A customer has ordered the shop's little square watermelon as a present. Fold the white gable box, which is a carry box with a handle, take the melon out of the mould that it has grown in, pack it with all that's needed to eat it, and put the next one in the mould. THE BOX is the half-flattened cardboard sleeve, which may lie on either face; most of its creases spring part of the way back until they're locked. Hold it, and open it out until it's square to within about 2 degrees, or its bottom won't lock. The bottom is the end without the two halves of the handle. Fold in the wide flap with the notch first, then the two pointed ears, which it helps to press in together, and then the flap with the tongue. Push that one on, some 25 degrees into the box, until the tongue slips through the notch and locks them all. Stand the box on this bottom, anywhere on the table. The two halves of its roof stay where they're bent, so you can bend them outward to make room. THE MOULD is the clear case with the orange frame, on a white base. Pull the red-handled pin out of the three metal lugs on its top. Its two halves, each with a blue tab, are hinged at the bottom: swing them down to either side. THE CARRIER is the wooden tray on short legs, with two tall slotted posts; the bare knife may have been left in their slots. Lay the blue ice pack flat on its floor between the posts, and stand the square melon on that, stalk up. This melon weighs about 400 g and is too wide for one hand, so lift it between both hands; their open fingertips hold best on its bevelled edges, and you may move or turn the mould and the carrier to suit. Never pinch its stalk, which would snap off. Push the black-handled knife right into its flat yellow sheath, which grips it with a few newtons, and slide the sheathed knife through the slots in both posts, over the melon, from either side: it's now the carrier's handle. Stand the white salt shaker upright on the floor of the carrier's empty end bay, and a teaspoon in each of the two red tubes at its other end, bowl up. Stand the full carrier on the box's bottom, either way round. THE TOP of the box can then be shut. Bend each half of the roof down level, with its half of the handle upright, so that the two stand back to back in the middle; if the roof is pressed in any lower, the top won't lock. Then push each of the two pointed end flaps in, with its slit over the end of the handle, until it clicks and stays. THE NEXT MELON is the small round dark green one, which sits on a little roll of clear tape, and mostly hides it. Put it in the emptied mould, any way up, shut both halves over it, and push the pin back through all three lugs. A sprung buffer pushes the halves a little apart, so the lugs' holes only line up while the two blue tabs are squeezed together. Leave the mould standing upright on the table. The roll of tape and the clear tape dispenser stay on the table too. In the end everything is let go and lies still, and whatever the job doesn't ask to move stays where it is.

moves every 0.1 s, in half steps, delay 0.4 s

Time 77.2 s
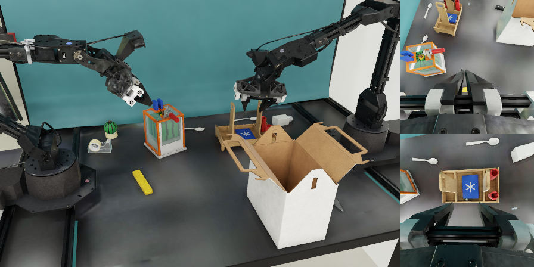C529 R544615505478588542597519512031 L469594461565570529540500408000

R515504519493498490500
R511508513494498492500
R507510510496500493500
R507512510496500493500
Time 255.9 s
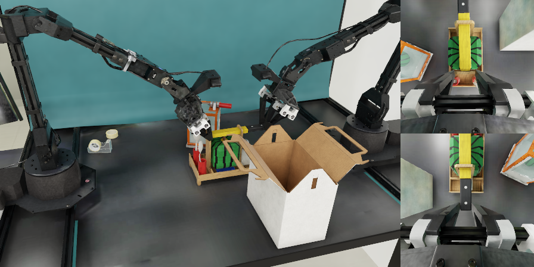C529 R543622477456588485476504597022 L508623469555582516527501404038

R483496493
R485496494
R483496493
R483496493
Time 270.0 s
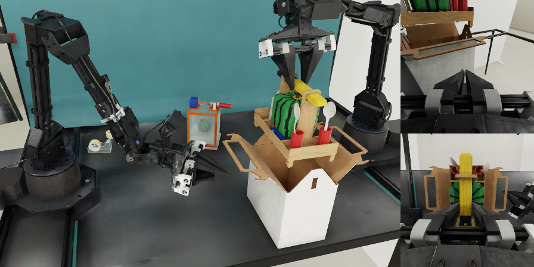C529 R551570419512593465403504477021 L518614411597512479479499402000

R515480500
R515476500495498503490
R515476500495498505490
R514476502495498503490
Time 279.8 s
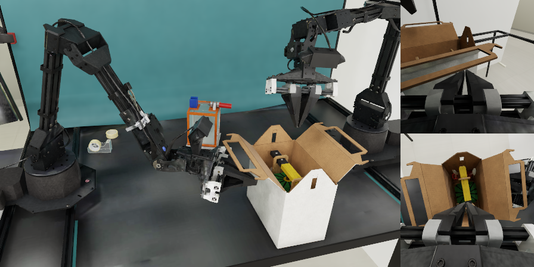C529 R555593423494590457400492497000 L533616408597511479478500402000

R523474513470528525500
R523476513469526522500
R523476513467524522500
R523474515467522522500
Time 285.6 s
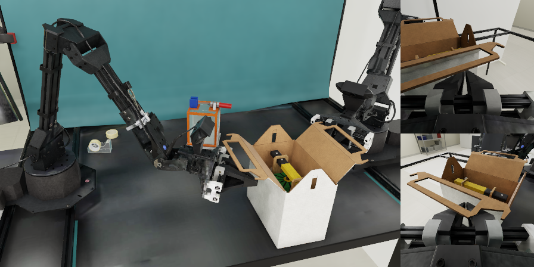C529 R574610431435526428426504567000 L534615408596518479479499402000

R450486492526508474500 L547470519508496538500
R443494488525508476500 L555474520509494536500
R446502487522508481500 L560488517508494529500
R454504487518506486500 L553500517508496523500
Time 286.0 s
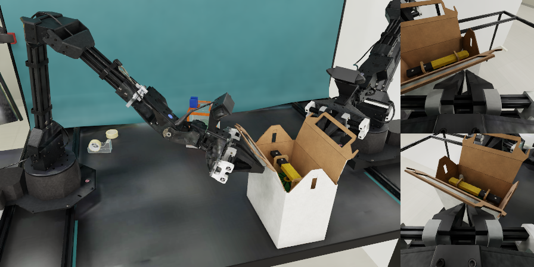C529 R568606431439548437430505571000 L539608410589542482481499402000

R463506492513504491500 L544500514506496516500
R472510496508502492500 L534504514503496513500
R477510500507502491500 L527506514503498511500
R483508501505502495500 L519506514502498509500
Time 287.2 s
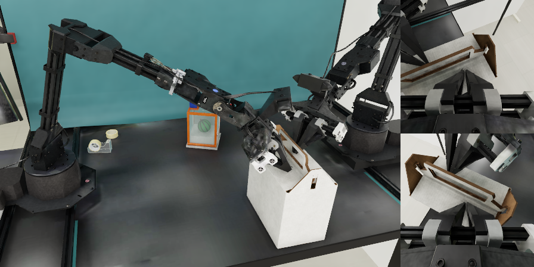C529 R555612427449572452435504576000 L553612412572568489485499401000

R497496503 L504492507
R495496505 L504492507
R497494503 L505490505
R498496501 L505492505
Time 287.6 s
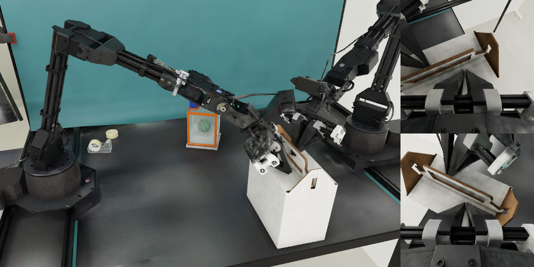C529 R554613427450573453435504576000 L553613413570570489485500401000

R498494499 L501492502
R500496500 L502496501
hold
hold
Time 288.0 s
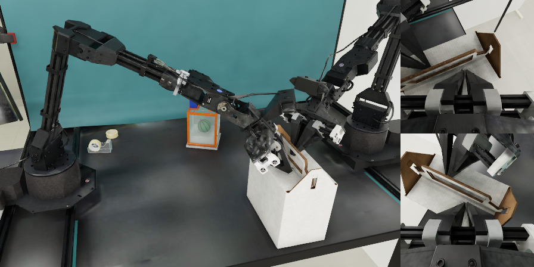C529 R554613428449573454436504576000 L554613414570570490486500401000

hold
hold
hold
hold
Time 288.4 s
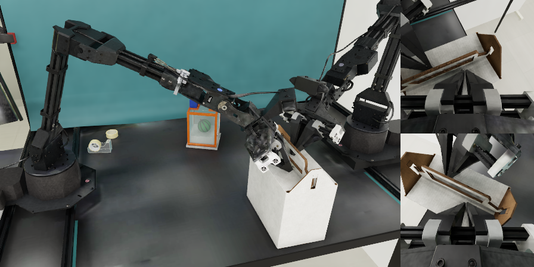C529 R554613428449573454436504576000 L554613414571570490486500401000

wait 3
R507484504498500499540 L490484499499502498540
R513472512496500501540 L482470499495502495540
R514478516482506505540 L478472490488500484540
R512490518470512510530 L480486484480500474530
R512504518465518513517 L480494476479496465516
R513508520463520514506 L479498471479490463506
R515510521466522517500 L476498468486486463500
R517510521470524519500 L474498459492484462500
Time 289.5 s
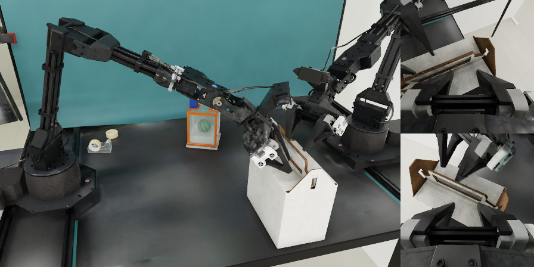C529 R555607430445566448437509577054 L552609412576563485484496401055

R520512524476528520500 L475500464497476466500
R520512526481532522500 L474502468500472469500
R521514529492534523500 L475510472507468475500
R523518529500536521500 L475520472510468478500
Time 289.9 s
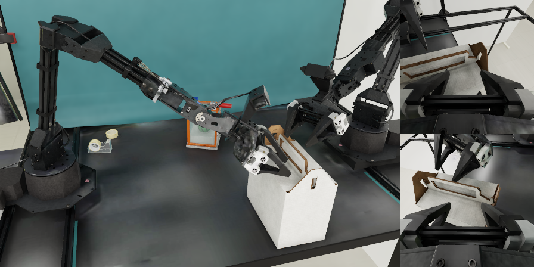C529 R557606434431546444446518582060 L550608408590541487490490401060

R520522531509536519500 L475522476511468484500
R519522528518536518500 L478522481511470489500
R516520525521532514500 L485518487507482496500
R515516521520528512500 L494510492504494499500
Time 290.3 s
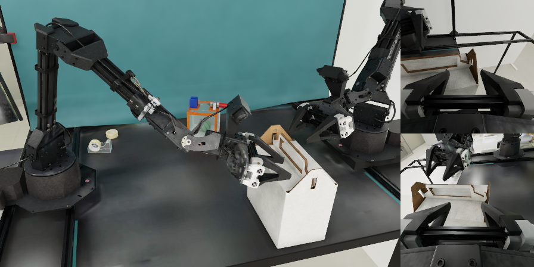C529 R559605438415528456460519590060 L547604403597522505507493400060

R509512511514516508500 L497508497
R506510502507506504500 L497510497
R483508495 L516508500
R464508488 L538506505
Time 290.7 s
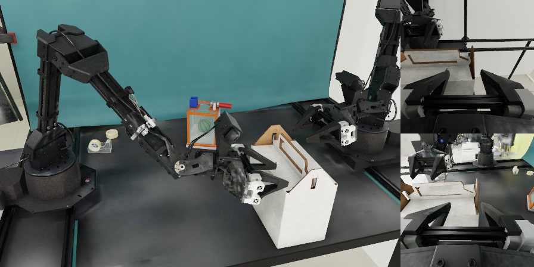C529 R562606443405521477478507597060 L544606401597517518519497402060

R445508489 L555506511
R439510489 L562506515
R455510483 L547506519
R474510480 L528504520
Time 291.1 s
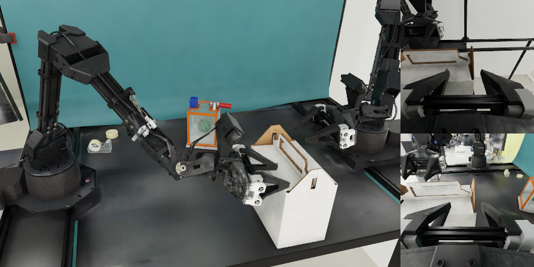C529 R560605443404520481481504598060 L546606401597517518518498402060

R495510474 L511502520
R504510472 L502504521
R508510471 L496502522
R511508470 L491506524
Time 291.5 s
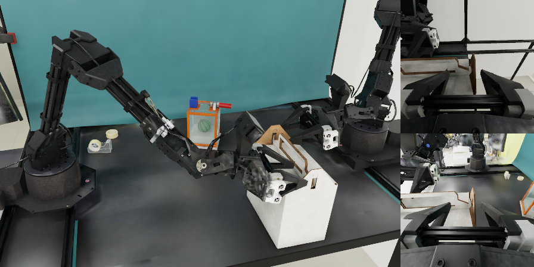C529 R551606441404520481482504598060 L555607404597517518519498402060

R511508470 L489506526
R511510474 L489498526
R510508480 L490500520
R508508486 L494498515
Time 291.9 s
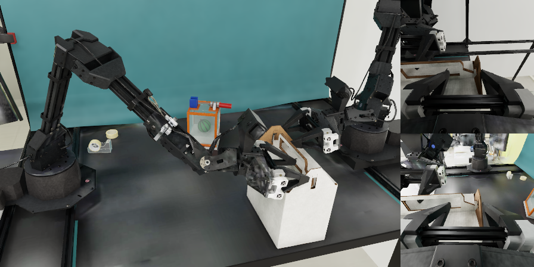C529 R551606438404520482482505598060 L555607406597517518518499402060

R505508491 L494500513
R505508491 L493498510
R502510509 L498498493
R497508524 L501498475
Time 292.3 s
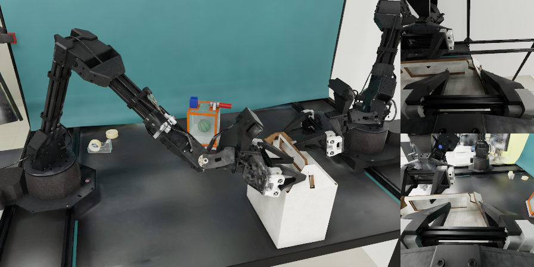C529 R552606435404520482482505598060 L555607409597517518518499402061

R511508536 L491496466
R523506544 L478498454
R546502536 L456498457
R556500528 L443496465
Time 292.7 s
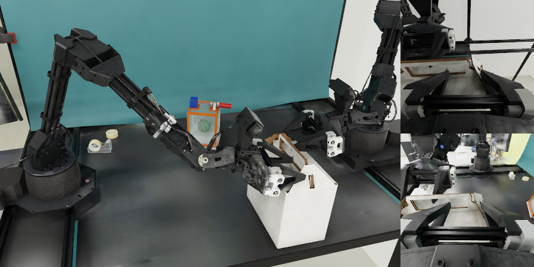C529 R552606435404520481481504598060 L555607409597517518519498402061

R557500518 L442492476
R550502516 L452494480
R539504515 L459496484
R532502513 L466496486
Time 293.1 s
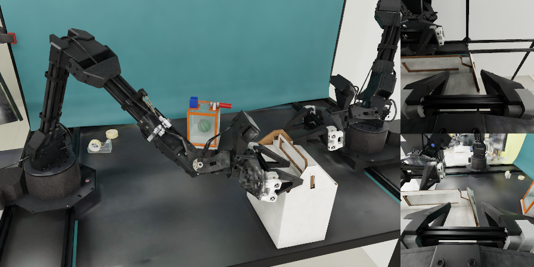C529 R556605441404520481482505598060 L551607404597517519519498402061

R526504511 L471496486
R522504510 L474496489
R518504509 L477498487
R518504509 L477498487
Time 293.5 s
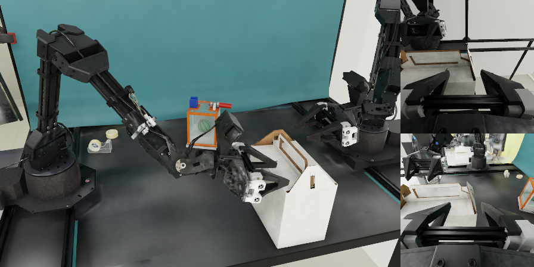C529 R564604443404520481481505598060 L543605401597517519519498402061

R518502509 L478498490
R517504507 L480498488
R511506505 L486500490
R505510505 L490502491
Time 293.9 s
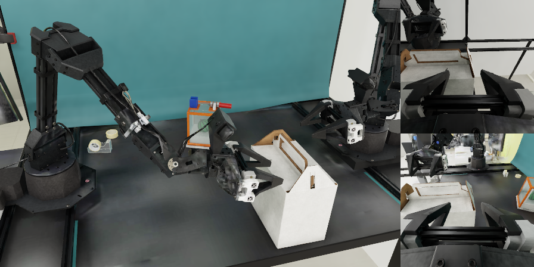C529 R567603444404520481481505598060 L540604401597517519520498402061

R503508505 L491504493
R503510505506498500500 L492504492
R503508503 L494504492
R503508503 L497502497
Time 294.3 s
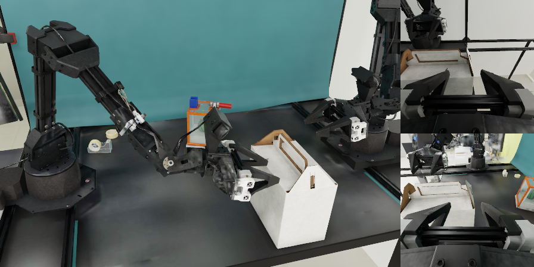C529 R568602444404520481481506598060 L538603400597517519520497402061

R502504501
hold
hold
hold
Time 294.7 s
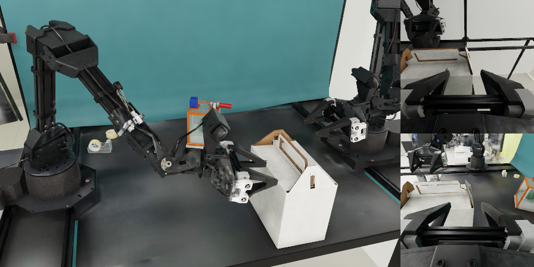C529 R569602445404520481481504598060 L537604399597517518519499402061

hold
hold
hold
hold
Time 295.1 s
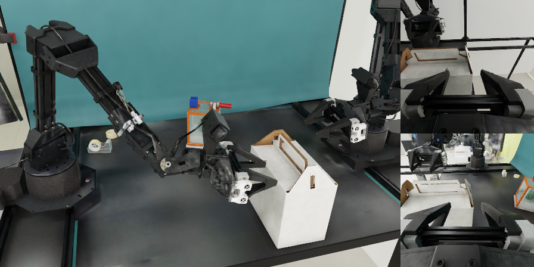C529 R569603445404520481481503598060 L537604399597517518519499402061

hold
hold
hold
hold
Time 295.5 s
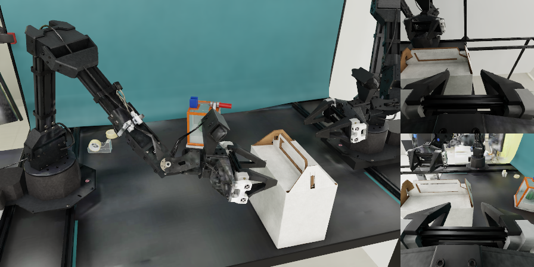C529 R569603445404520480481503598060 L537604399597517518519499402061

hold
hold
hold
hold
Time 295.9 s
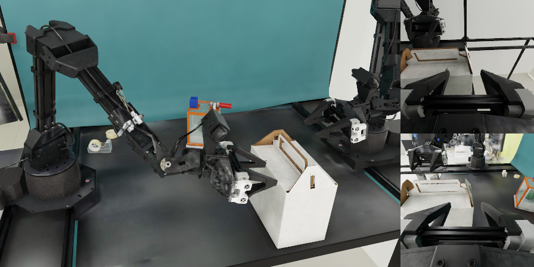C529 R569603445404520480481503598060 L537604399597517518519499402061

done
